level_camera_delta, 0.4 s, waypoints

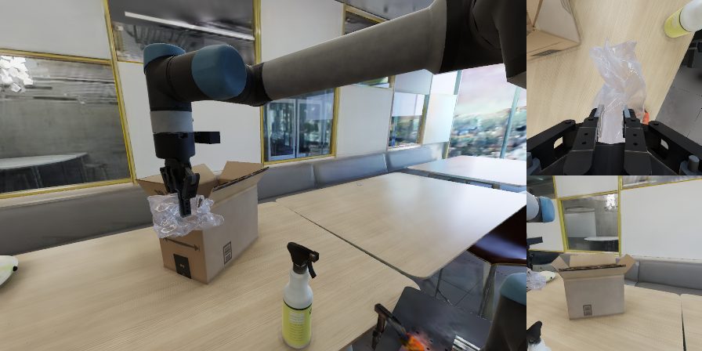R -178 166 425, 0 100 -1, 73 0 -69, 20. Camera 503, 0 23 97, 100 2 0

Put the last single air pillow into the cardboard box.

R486415570501484501480
